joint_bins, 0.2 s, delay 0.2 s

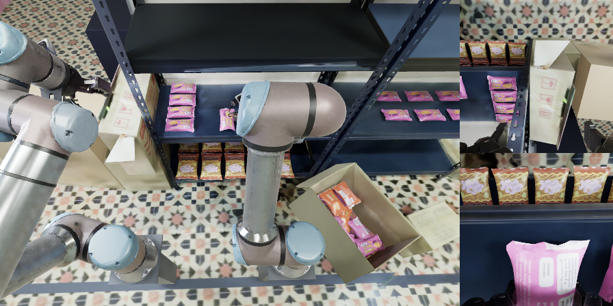R joints 88 -61 122 -179 -88 -1, 615 -159 581, 48 0 -88, 0 100 0, 63. L joints 72 -127 112 -103 -81 -16, 374 336 993, 50 1 -87, -3 100 -1, 88. Camera -147 -35 1507, 53 -3 -85, -3 -100 2

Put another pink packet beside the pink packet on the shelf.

128 128 128 129 129 128 222 128 128 128 128 128 128 255
